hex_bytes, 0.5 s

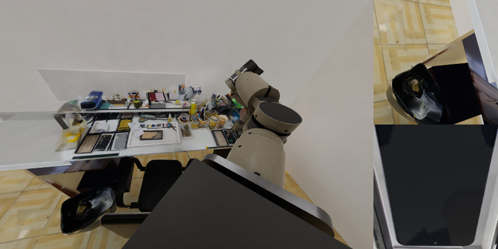R 434 673 681, -2 98 21, -100 0 -9, 75. L -594 301 -186, -65 60 47, 9 -55 83, 76. Base. Head -54 43. Camera 713, 6 65 76, 100 -9 0

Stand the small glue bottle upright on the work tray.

7C6BFE5417E37AD78C0077FF8058048008008000008007FF7FC800800
